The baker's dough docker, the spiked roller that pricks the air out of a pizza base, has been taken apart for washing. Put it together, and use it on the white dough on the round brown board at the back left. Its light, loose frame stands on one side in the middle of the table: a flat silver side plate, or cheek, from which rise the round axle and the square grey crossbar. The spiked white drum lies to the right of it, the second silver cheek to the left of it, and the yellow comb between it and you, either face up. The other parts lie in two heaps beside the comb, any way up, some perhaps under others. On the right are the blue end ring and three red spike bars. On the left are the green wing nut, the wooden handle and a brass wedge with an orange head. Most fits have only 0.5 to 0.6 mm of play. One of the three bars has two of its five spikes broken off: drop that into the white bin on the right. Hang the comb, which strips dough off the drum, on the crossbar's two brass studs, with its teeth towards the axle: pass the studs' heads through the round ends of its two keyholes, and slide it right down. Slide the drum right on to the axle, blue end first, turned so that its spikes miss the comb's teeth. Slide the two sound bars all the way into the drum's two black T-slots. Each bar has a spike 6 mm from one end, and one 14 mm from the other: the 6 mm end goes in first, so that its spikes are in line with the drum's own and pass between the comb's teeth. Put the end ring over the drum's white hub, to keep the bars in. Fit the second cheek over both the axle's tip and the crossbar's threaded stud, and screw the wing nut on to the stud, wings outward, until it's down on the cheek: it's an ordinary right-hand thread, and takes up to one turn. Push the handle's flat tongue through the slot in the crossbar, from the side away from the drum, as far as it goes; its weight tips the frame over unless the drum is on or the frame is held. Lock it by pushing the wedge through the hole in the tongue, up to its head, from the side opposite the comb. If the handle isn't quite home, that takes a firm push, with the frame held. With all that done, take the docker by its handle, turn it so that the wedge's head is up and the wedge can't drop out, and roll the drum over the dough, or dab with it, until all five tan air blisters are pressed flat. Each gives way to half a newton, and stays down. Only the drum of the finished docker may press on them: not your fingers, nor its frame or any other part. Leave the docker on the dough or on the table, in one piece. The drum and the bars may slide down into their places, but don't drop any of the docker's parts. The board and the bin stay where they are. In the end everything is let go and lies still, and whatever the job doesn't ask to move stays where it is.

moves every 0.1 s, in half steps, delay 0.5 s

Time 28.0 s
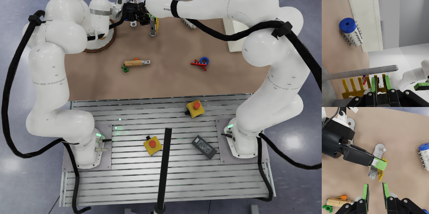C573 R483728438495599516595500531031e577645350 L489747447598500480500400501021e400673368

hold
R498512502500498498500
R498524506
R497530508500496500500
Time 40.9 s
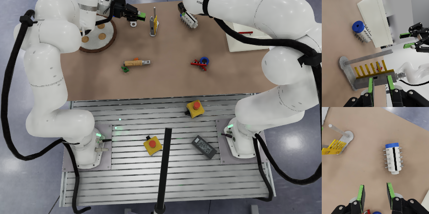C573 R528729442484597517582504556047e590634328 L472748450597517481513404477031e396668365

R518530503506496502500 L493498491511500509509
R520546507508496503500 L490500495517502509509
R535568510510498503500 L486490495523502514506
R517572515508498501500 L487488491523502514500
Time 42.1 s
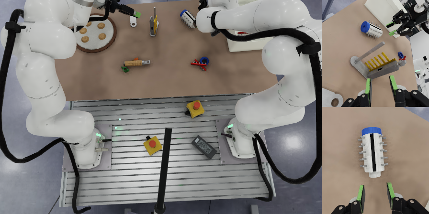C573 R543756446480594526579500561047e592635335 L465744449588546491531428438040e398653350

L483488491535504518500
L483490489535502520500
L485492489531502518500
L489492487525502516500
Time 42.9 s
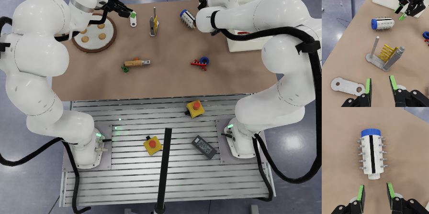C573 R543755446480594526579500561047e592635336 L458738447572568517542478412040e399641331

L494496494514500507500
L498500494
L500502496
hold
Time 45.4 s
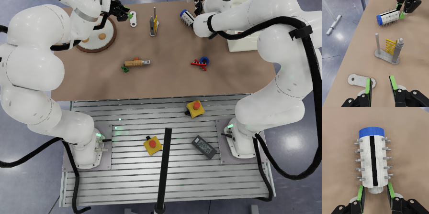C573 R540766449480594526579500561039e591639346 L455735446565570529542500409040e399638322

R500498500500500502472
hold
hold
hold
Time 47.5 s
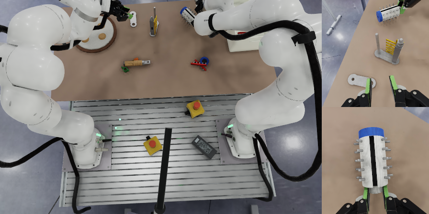C573 R541757448483595527575494566029e591637340 L455735446565570529542500409040e399638322

R495472484506476472490
R495472486506476474490
R495470488508478474490
R493470488508478474490
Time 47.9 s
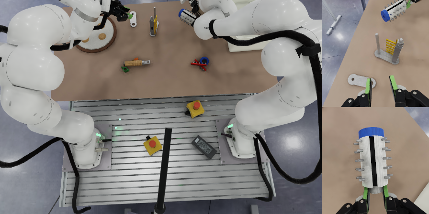C573 R541751443497595530559477578029e591635332 L455735446565570529542500409040e399638322

R491470489508478474490
R489470491506478474490
R486470493508476474490
R486470493508476472490
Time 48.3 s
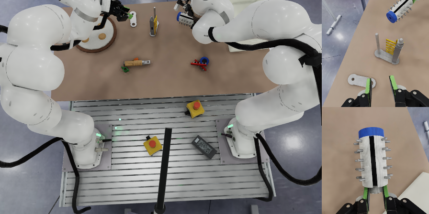C573 R539746440509593536538464585029e590634327 L455735446565570529542500409040e399638322

R486470493508476472490
R486470495508478474490
R484470499508476474490
R486472499508476474490
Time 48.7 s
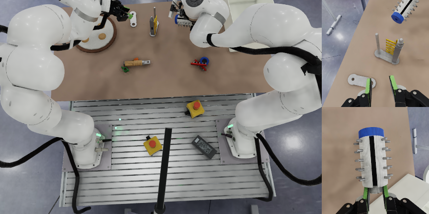C573 R537740438519588543515454588029e589633323 L455735446565570529542500409040e399638322

R482472499508478474490
R480470501508476472490
R478470501508476472490
R478472503508476474490
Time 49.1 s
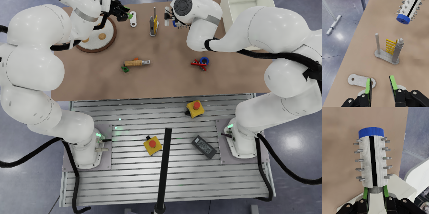C573 R533733436527580553486449585029e588633320 L455735446565570529542500409040e399638322

R478472505508478476490
R478472505508480476490
R476474506508478474490
R476476506508476474490
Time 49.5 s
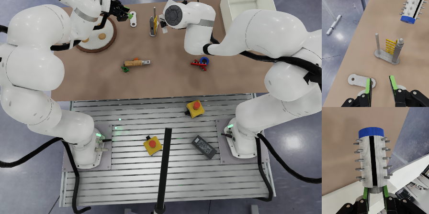C573 R530728436531573561463449578029e588633319 L455735446565570529542500409040e399638322

R475478510508476474490
R475476508508476472490
R473478508508476472490
R473478510508476474490
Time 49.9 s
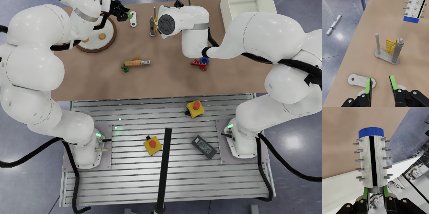C573 R525723436532563571442454567029e587633319 L455735446565570529542500409040e399638322

R475478514508476474490
R473480514508476476490
R469482514508476474490
R467480516508474472490
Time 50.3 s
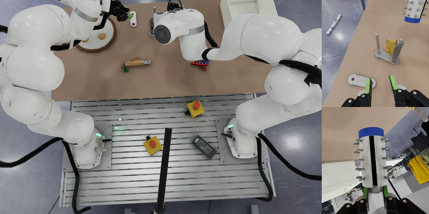C573 R520718437530553579422465552029e586633319 L455735446565570529542500409040e399638322

R465478518508476474490
R465478520507478478490
R454476525505480478490
R444476530505480480490
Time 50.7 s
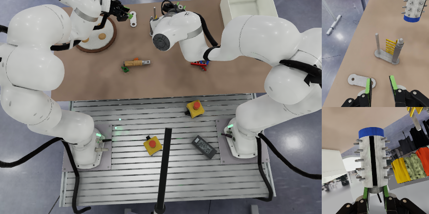C573 R514714440523542588407481533029e586633319 L455735446565570529542500409040e399638322

R437476538503488490490
R441480542
R445482541
R449488539
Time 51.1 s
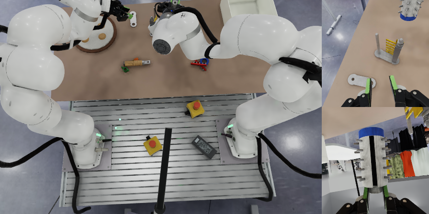C573 R507710443515536592402495518029e585634323 L455735446565570529542500409040e399638322

R457494537
R462496534
R468496528
R475496520
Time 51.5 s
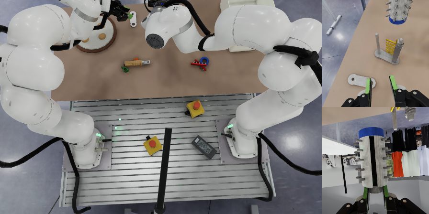C573 R495706450511534593401499513029e582636331 L455735446565570529542500409040e399638322

R485496515
R491506509
R495512508
R496516506
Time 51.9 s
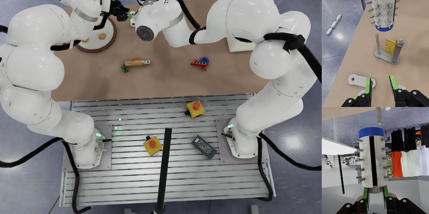C573 R487705457511534593401499513029e578640340 L455735446565570529542500409040e399638322

R495512508
R493510508
R493512508
R496510506
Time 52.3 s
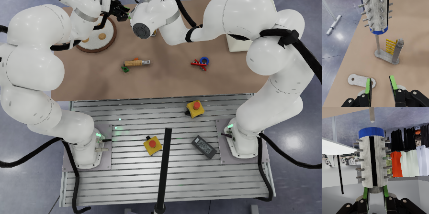C573 R486706458512534593401499513029e577642343 L455735446565570529542500409040e399638322

R498502504
R500498502
hold
hold
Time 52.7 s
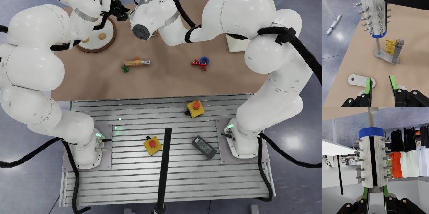C573 R485709459512534593401499513029e576642345 L455735446565570529542500409040e399638322

hold
hold
hold
hold
hold
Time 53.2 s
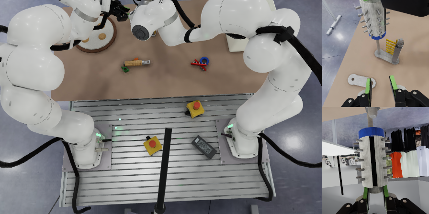C573 R485709459512534593401499513029e575643345 L455735446565570529542500409040e399638322

R500502502502500498490
R500504502
R500506500
R500504500
R500502500
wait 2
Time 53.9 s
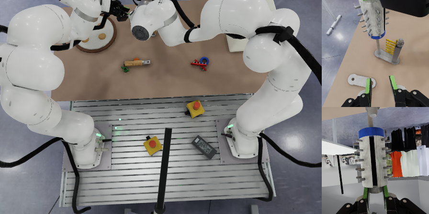C573 R485709459512533594401500513029e575643346 L455735446565570529542500409040e399638322

R500502500
hold
R500504500
R500506500
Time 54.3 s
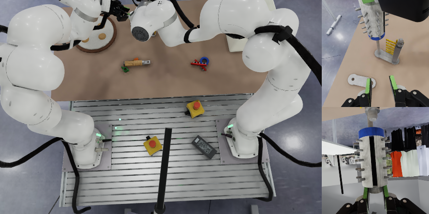C573 R485710459512533594401500513029e575644346 L455735446565570529542500409040e399638322

R500508500
R502508498
R502506498
R500506498
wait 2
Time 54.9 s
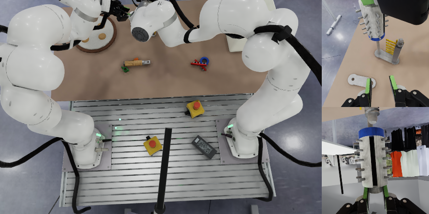C573 R484711459512533594401500513029e575644346 L455735446565570529542500409040e399638322

hold
hold
R500526500
R500550500
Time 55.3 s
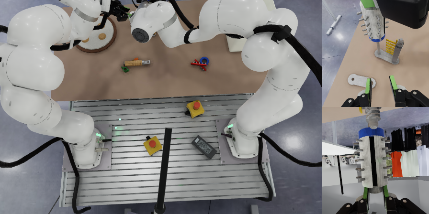C573 R485712459512533594401500513029e574644347 L455735446565570529542500409040e399638322

R500564502
R500550502
R500530502
R500524500
R500522500
R502522500
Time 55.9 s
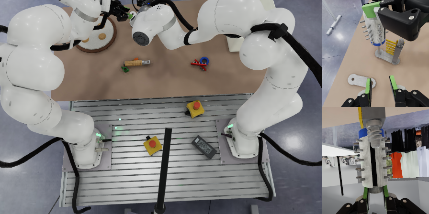C573 R485721459512533593401500513029e573646349 L455735446565570529542500409040e399638322

R502518500
R500514500
R500514500
R500514500
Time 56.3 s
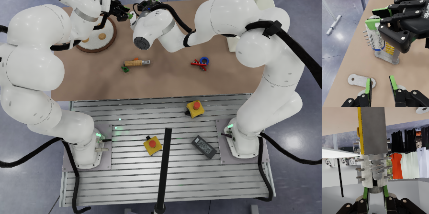C573 R485727459512533594401500513029e571648352 L455735446565570529542500409040e399638322

R500514500
R500510500
R500504500
hold
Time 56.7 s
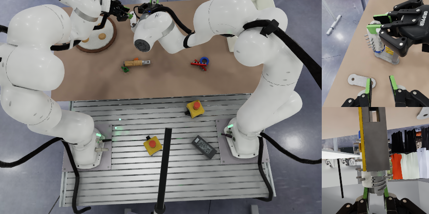C573 R485730459512533594401500513029e571649353 L455735446565570529542500409040e399638322

R500498500502500500517
R500498500502500500517
R500500500500500500517
R502502500498500500510
